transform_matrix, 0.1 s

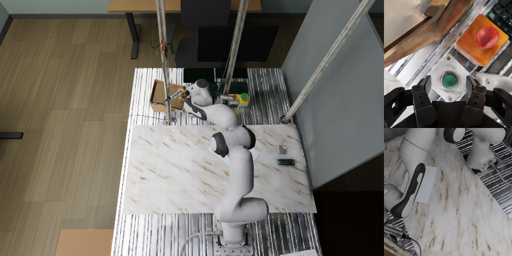R 740 214 98, 13 12 -98, 64 -76 -1, 55. Camera -189 232 1575, 46 0 -89, 0 -100 0
matrix: 0.753 0.645 0.129 0.740 0.633 -0.764 0.121 0.214 0.176 -0.010 -0.984 0.098; gripper: 0.055

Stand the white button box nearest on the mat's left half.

matrix: 0.752 0.645 0.133 0.742 0.634 -0.764 0.122 0.215 0.180 -0.008 -0.984 0.090
